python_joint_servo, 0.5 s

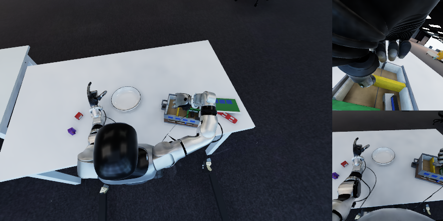R joints -57 -85 45 28 -71 -80 -31, 276 -252 117, 22 -10 -97, -33 -94 2, 27, tips -12 -77 133, -12 -117 132, 0 -81 80, 14 -82 76, 29 -85 72. L joints -39 9 14 67 -1 -34 9, 466 183 118, 73 -65 24, 65 76 9, 88, tips -18 37 135, -21 148 127, 0 80 79, 14 84 74, 31 84 74. Camera -142 -125 831, 50 -6 -87, -14 -99 0
right.servo_j([-1.003, -1.487, 0.789, 0.485, -1.242, -1.404, -0.549])
right.gripper.move(0.027)
right.move_thumb(-0.012, -0.077, 0.133)
right.move_index(-0.012, -0.117, 0.132)
right.move_middle(0.000, -0.081, 0.080)
right.move_ring(0.014, -0.082, 0.076)
right.move_little(0.029, -0.085, 0.072)
left.servo_j([-0.684, 0.164, 0.244, 1.170, -0.023, -0.588, 0.156])
left.gripper.move(0.088)
left.move_thumb(-0.018, 0.037, 0.135)
left.move_index(-0.021, 0.148, 0.127)
left.move_middle(0.000, 0.080, 0.079)
left.move_ring(0.014, 0.084, 0.074)
left.move_little(0.031, 0.084, 0.074)

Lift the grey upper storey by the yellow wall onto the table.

right.servo_j([-1.007, -1.480, 0.797, 0.495, -1.223, -1.399, -0.546])
right.gripper.move(0.031)
right.move_thumb(-0.012, -0.078, 0.133)
right.move_index(-0.012, -0.116, 0.131)
